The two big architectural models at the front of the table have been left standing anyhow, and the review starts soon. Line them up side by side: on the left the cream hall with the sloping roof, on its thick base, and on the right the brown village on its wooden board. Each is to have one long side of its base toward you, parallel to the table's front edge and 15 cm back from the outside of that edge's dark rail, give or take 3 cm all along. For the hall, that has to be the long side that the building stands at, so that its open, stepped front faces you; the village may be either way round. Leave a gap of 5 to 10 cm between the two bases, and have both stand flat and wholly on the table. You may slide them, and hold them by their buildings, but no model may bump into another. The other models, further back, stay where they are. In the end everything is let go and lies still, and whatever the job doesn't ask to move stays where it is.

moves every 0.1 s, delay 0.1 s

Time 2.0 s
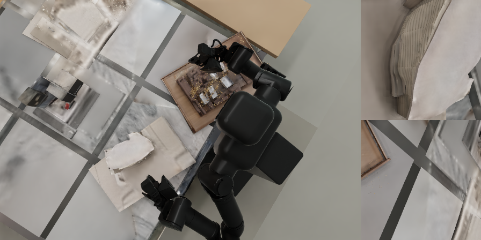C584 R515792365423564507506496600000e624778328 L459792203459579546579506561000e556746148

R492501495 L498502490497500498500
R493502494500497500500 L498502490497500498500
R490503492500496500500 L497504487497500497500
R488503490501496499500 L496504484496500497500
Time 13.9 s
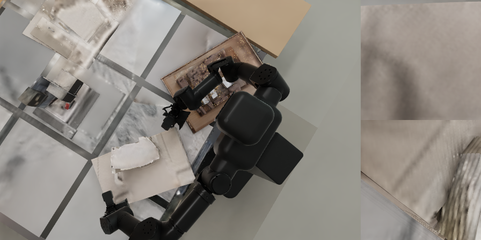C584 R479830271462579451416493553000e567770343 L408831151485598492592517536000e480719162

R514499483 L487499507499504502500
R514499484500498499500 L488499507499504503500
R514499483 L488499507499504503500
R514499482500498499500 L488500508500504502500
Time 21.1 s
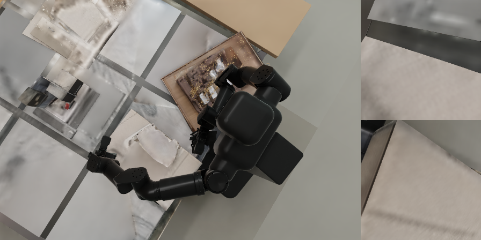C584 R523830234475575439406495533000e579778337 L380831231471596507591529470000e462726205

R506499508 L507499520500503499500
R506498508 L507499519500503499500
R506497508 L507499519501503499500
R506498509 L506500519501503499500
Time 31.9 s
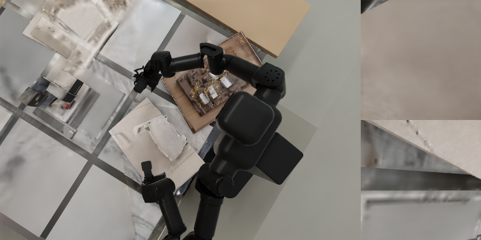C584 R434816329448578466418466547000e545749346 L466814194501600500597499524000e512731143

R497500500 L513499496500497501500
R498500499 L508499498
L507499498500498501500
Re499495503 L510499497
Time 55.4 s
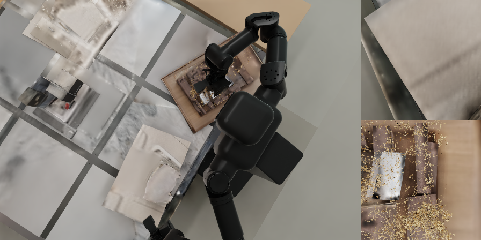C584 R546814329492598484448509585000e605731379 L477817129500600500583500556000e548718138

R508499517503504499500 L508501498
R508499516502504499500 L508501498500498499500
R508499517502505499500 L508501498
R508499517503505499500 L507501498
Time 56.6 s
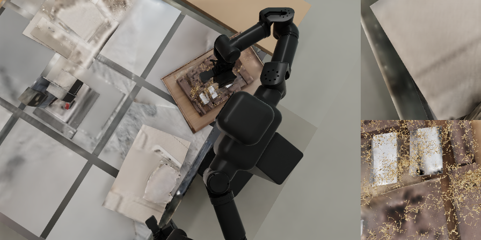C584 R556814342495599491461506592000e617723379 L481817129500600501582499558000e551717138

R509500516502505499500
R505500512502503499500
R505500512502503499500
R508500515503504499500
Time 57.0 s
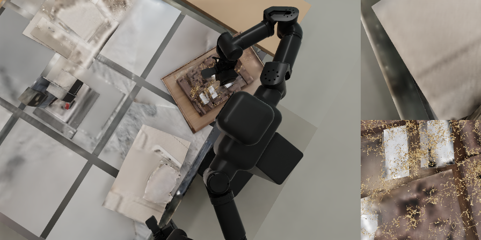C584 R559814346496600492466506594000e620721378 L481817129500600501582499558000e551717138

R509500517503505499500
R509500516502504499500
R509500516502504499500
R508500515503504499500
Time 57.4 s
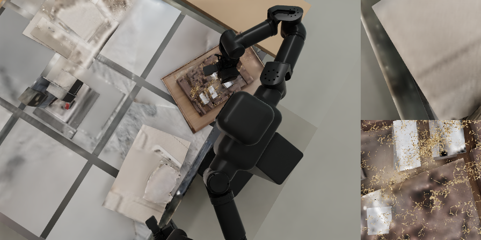C584 R562814350497600494470505595000e623719378 L481817129500600501582499558000e551717138

R507500514502504499500
R507500513502504499500
R507500513502503499500
R505500510
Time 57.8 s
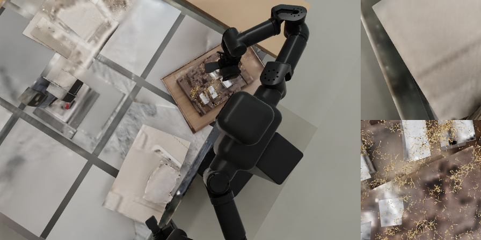C584 R565814353498600496474504597000e626717377 L481817129500600501582499558000e551717138

R504500510502502500500
R504500510502503500500
R505500510502503499500
R504500510502502499500
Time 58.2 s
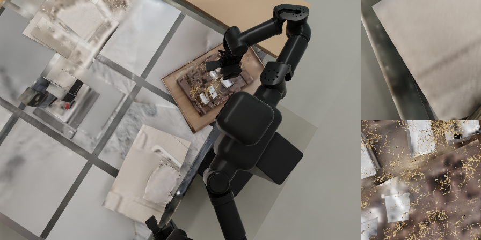C584 R566814355498600497476503597000e628716376 L481817129500600501582499558000e551717138

R504500510
R504500509502502500500
R505500509502503499500
R505500508
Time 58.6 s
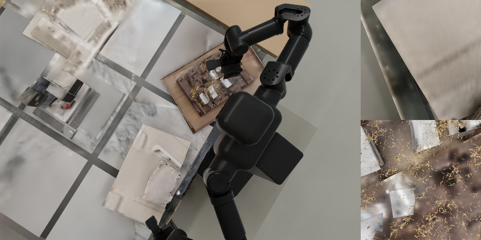C584 R568814357499600498478502598000e629716376 L481817129500600501582499558000e551717138

R504500510
R504499510502502500500
R504499509502503500500
R504500508
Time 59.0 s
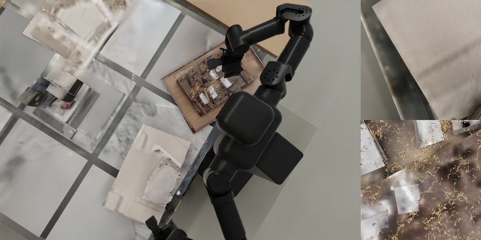C584 R569814358499600498480502598000e630715375 L481817129500600501582499558000e551717138

R504500508
R504500509502502499500
R503500507
R501500506
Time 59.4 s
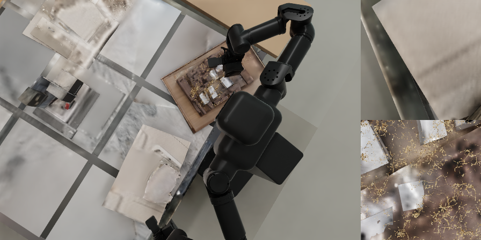C584 R570814360500600499482501598000e631714375 L481817129500600501582499558000e551717138

R501500505
R501500505
R501500505
R501500505
R501500505
R500499503
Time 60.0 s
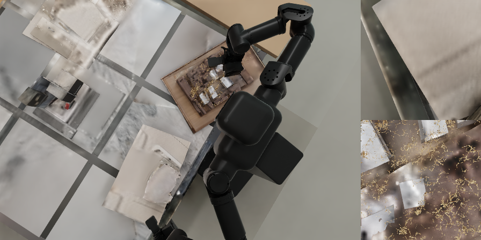C584 R570814360500600500482500598000e630714375 L481817129500600501582499558000e551717138

hold
hold
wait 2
R505501499500502500500 L501501501500499502500
R511502498500503500500 L502502503501498504500
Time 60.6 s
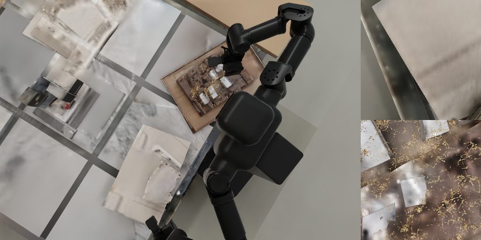C584 R571814361500600500483500599000e631714375 L481817128500600500581500558000e552717139

R516504495499504500500 L502503506502498504500
R517504493499504500500 L501503508503499504500
R515503494499503499500 L500502507503499504500
R515503494499503499500 L501502506503499504500
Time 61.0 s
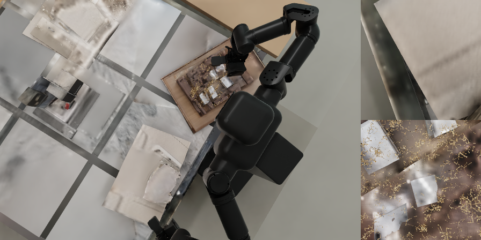C584 R575814361499600500489500599000e635711373 L482818129494600502579503561000e556719140

R515504494500504500500 L500502507503499505500
R517504493500504499500 L501502507502499505500
R517504492499503499500 L501502508503499504500
R516503493499504500500 L501502508503499504500
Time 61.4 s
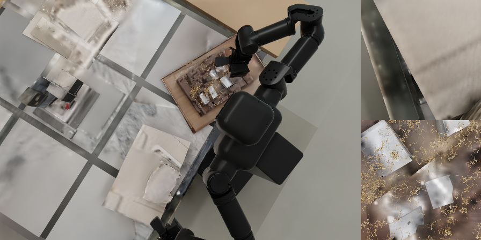C584 R581815360500600501494499600000e639708370 L483819131488599504578507562000e561720142

R517503493499504500500 L501502507503499505500
R517504493499504499500 L501503507503499505500
R513503493499503499500 L500502506502499503500
R513503493499503499500 L500502507502499503500
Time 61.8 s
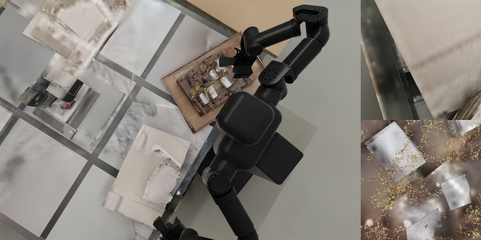C584 R586816358500600501500499600000e642705368 L484820132482598507576509564000e566722144

R514503493499504500500 L500502507503499504500
R516504493499504500500 L501502507503498505500
R517504492499504499500 L501502506503498505500
R517504491499504499500 L501502508503499505500
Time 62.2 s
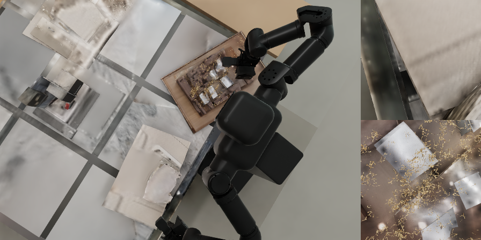C584 R591818357499600501505499600000e645702365 L485821133477597509574512566000e569723146

R516503492499504500500 L500502507503499505500
R516503492499505500500 L501503507503499504500
R515503492499504499500 L501502506503499504500
R514504492499504499500e501491497 L501502506503498504500
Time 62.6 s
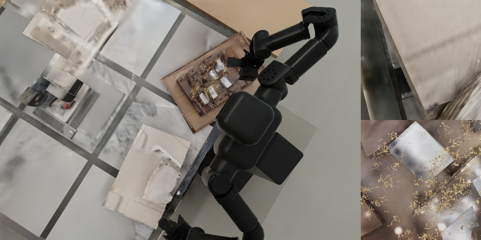C584 R597819355499600501511499599000e648699362 L486822135471595512572514568000e573725148

R514504491499505500500e501490497 L501503507503497504500
R516504491499505499500 L501503508504498504500e505498503
R517504490499505499500 L501503509504498504500e504496502
R515504490499505500500 L503503506503498504500
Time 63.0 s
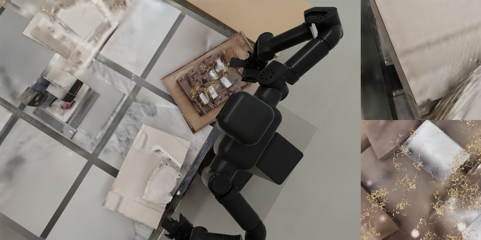C584 R602820353499600501518500598000e649696361 L486823138465592515569515571000e577726150

R516504490499505499500 L503503507503498504500
R515504490499506499500 L502503507503497504500
R510502492499504500500 L500502506502499503500e500494499
R511503492499504500500 L500502507503498503500e498491497
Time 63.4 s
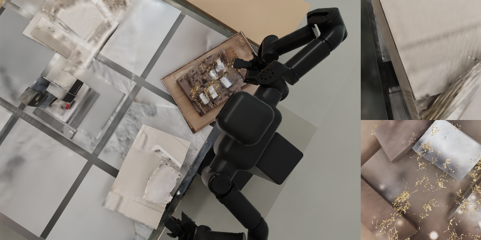C584 R607822351500600500525500597000e650694359 L488824140459590516565516574000e579726152

R512504491499505500500 L503503508503498502500
R515505489499506499500 L504504509504497502500
R515505490500506499500 L502503510504497503500
R515504490500506499500 L500503511504497504500e501496500
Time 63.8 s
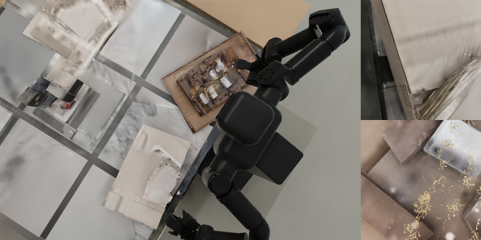C584 R611823348499600500532500595000e651693357 L489825142456588518562515577000e580725152

R515504490499506499500 L501503511504496504500e499493498
R513504492499505499500 L504504508503497502500
R513504492499505500500 L504505510505497502500
R514504491500506500500 L502505513506495504500
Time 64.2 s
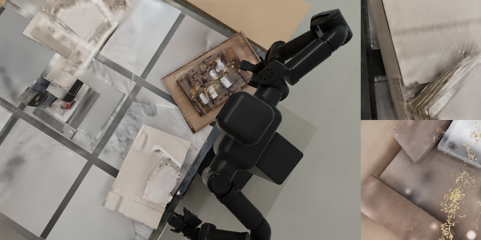C584 R615824346499600500539500592000e652692356 L489826146450585520557514581000e581724153

R516505490500506499500 L502505515506494504500e501497500
R516505490499506499500 L502505516507495504500e498493497
R512503492499505499500 L505505511505497502500
R509502494499503499500 L505505510504496502500
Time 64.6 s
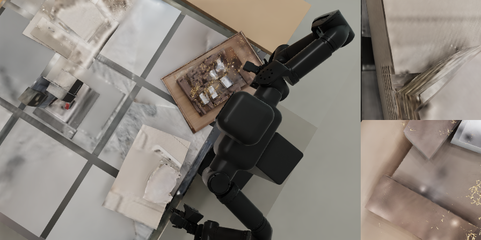C584 R620826343499600501546500589000e653692355 L490828151444580523550510586000e582724154

R505501495e497499503 L502504514506496504500e499498499
R505501496500502500500e497499503 L501505517507496505500e496497496
R505502496 L506507514506496503500
R505502496499502500500 L505505511505496502500
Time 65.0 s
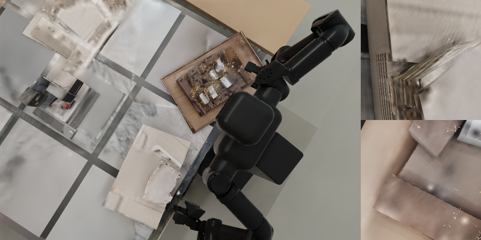C584 R622827342499600501549500587000e652691355 L492830156439575525544507589000e582724154

R503501496 L501503512504497502500e495498496
R501500498 L500503513503498503500e491495492
R501500498 L504504514503499502500
L504504512503499501500
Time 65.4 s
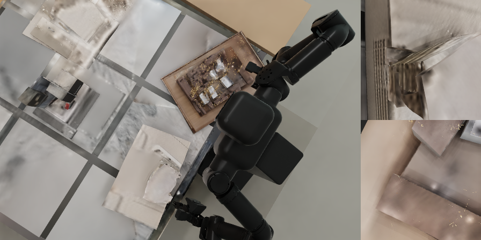C584 R623827341499600500550500587000e652691355 L492831160435571526540504591000e581723153

L501502511503499502500e494499495
L499502510503499502500e491498493
L502503509
L502502506501499500500
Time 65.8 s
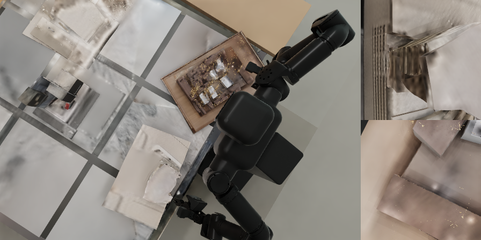C584 R623827341500600500550500587000e652691355 L493832164433569527539501592000e580723152

L500500507501500501500
L499500507e491497493
L498500508501500502500e489497491
L501502507
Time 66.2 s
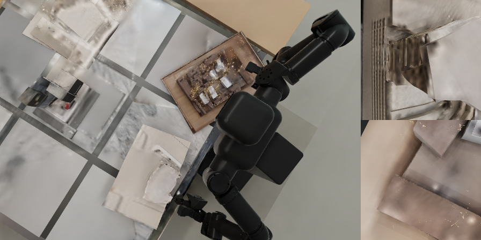C584 R623827341500600500550500586000e652691355 L493832166432568527538501592000e579723151

L503502506
L500500506501500501500
L499500507
L499501507e493500495
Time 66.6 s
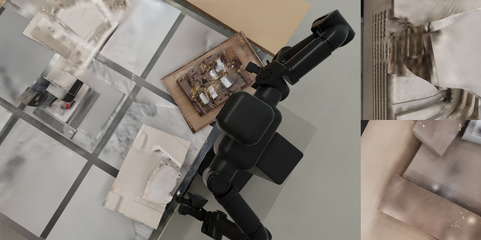C584 R623827341500600500550500586000e652691355 L494833168432568528538501592000e578723151

L498500506e492499494
L500501506501501501500
L501500505
L500501505
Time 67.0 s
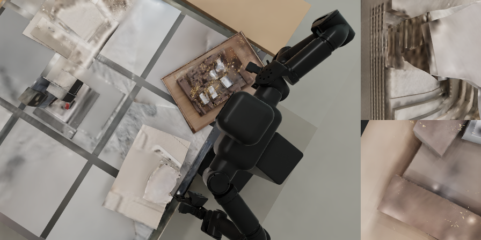C584 R623827341500600500550500586000e652691355 L494833170431567528538501592000e576723150

L499500506
L498500506e495500497
L498499505e495500497
L499499503
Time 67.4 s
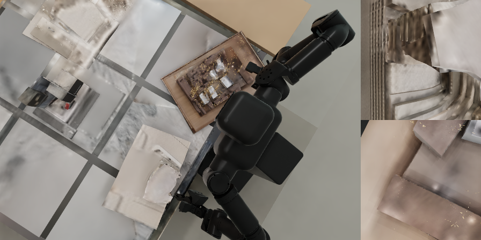C584 R623827341500600500550500586000e652691356 L494834171431567528538501592000e576723149

hold
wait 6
R500506500
R499512499
R499515499500501499500
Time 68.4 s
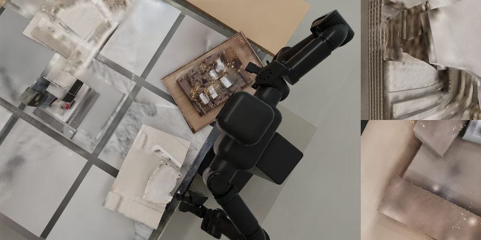C584 R623828341500600500550501586000e652693356 L494834171431566528538500592000e576723149

R499510500
R499510501501501500500 L499500501
R499513502501502500500 L498500501
R499516501 L497500501
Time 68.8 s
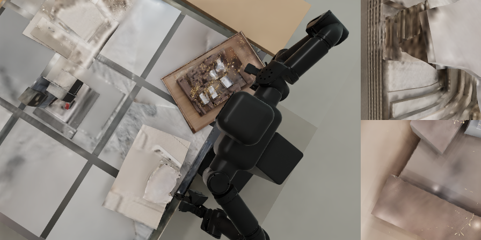C584 R623833340500600500552500586000e651698359 L494833172431566529538500592000e576723149

R498514502500501500500 L497500500
R497513504 L493500502
R496513506500502500500 L489500503
R497508506 L491499503
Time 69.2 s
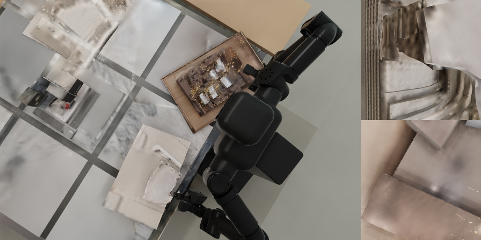C584 R622838341500600499554500584000e649703362 L492834172431567528538500592000e575723149

R496504508 L490500503
R494502510 L487500503500501500500
R493502511 L487499503
R493501512 L487499502501501501500
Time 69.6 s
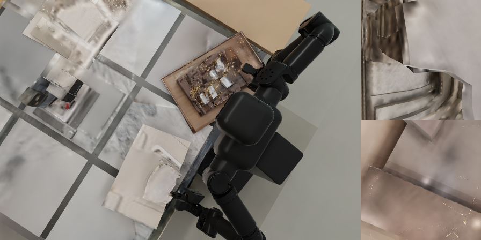C584 R621840343501600499555500584000e648704363 L489834173432567529539500592000e572725147

R493500513 L484499503501502501500
R491500516502499501500 L482498503
R489500522503499502500 L483498503499503501500
R488500525503499502500 L484498504500503501500
